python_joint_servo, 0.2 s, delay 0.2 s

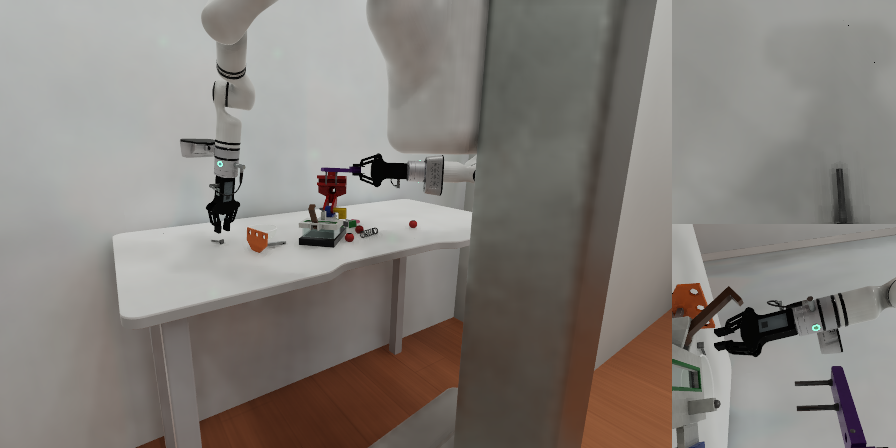R joints 7 99 -155 -60 25 -59 -78, 304 -38 188, 62 78 2, 7 -9 99, 17. L joints -65 -88 -9 -39 -102 44 134, 444 293 48, 17 8 -98, 37 -93 -1, 21. Camera -428 576 273, 78 -58 -24, -60 -80 0
right.servo_j([0.119, 1.735, -2.710, -1.043, 0.430, -1.024, -1.368])
right.gripper.move(0.017)
left.servo_j([-1.132, -1.528, -0.160, -0.676, -1.784, 0.774, 2.347])
left.gripper.move(0.021)

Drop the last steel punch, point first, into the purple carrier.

right.gripper.move(0.002)
left.servo_j([-1.107, -1.634, -0.195, -0.503, -1.818, 0.779, 2.458])
left.gripper.move(0.022)
